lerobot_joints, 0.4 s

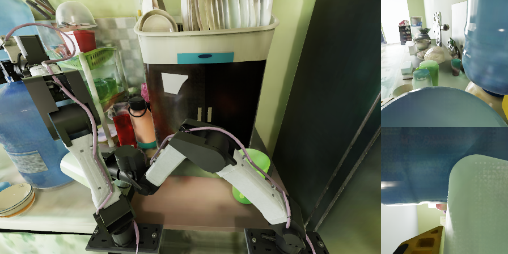R joints 75 137 82 55 6 91, 180 386 148, 35 94 1, -1 1 -100, 9. L joints 46 100 99 1 -30 0, 309 671 444, 24 97 0, 97 -24 0, 94. Camera -259 1 559, 85 8 -52, 7 -100 -3
{"right_j1.pos": 75.3, "right_j2.pos": 137.0, "right_j3.pos": 82.2, "right_j4.pos": 55.2, "right_j5.pos": 5.6, "right_j6.pos": 90.6, "right_grip.pos": 9, "left_j1.pos": 46.1, "left_j2.pos": 100.0, "left_j3.pos": 98.9, "left_j4.pos": 1.0, "left_j5.pos": -29.9, "left_j6.pos": -0.1, "left_grip.pos": 100}

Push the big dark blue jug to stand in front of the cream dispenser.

{"right_j1.pos": 73.1, "right_j2.pos": 139.3, "right_j3.pos": 88.9, "right_j4.pos": 51.4, "right_j5.pos": 7.1, "right_j6.pos": 90.0, "right_grip.pos": 0, "left_j1.pos": 48.2, "left_j2.pos": 104.2, "left_j3.pos": 101.1, "left_j4.pos": 0.9, "left_j5.pos": -29.4, "left_j6.pos": -0.2, "left_grip.pos": 100}
